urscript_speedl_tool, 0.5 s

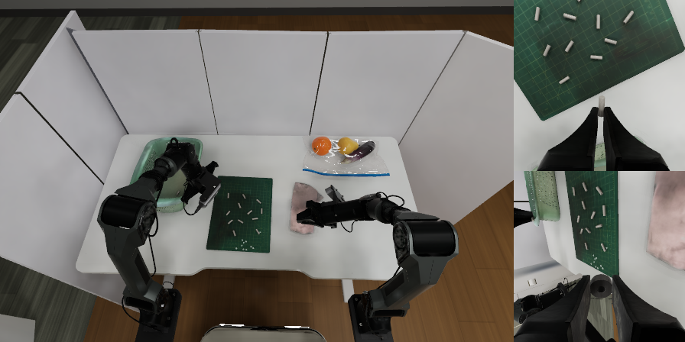R 127 873 384, -79 60 11, 59 80 -10, 21. L -184 868 475, 17 98 -4, -56 6 -83, 5. Camera 993, -2 84 54, 100 2 0

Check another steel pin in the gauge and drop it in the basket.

speedl(in_tool([0.000, 0.000, 0.000, 0.00, 0.00, 0.00]), a=5) # right
rq_move(255) # right
speedl(in_tool([-0.136, 0.044, -0.023, -0.06, -0.24, 0.20]), a=5) # left
rq_move(255) # left
